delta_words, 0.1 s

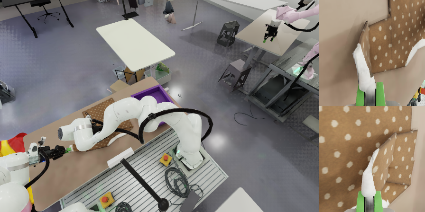R -386 1010 496, 48 76 45, 62 -65 44, 11. L -625 1004 336, 65 62 45, 51 -79 35, 12. Camera 1081, 0 82 58, 100 0 0

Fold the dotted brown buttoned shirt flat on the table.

R left 5 down 17 near 2 tipaway 4 ccw 2 tipright 2 close 11 L near 1 tipaway 0 close 11
